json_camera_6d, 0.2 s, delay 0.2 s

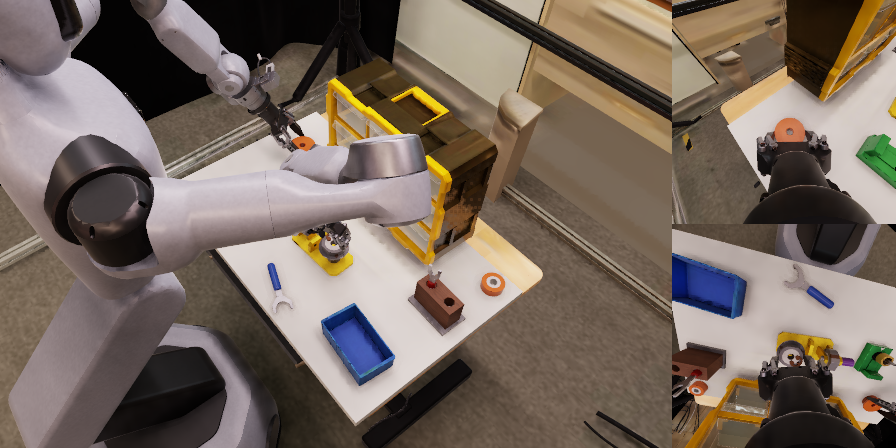R -5 44 1322, 16 45 88, -80 -47 38, 58. L -96 -222 1607, 58 53 62, -4 78 -62, 72. Camera 1128, 0 -63 -78
{"right": {"position": [-0.005, 0.044, 1.322], "rotation": [-0.586, 0.757, -0.288, -0.795, -0.470, 0.383], "gripper": 0.058}, "left": {"position": [-0.096, -0.222, 1.607], "rotation": [0.816, -0.332, -0.473, -0.044, 0.781, -0.623], "gripper": 0.072}}

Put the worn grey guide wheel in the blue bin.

{"right": {"position": [0.003, 0.049, 1.248], "rotation": [-0.582, 0.762, -0.283, -0.798, -0.468, 0.380], "gripper": 0.017}, "left": {"position": [-0.096, -0.222, 1.607], "rotation": [0.816, -0.332, -0.472, -0.043, 0.780, -0.624], "gripper": 0.031}}
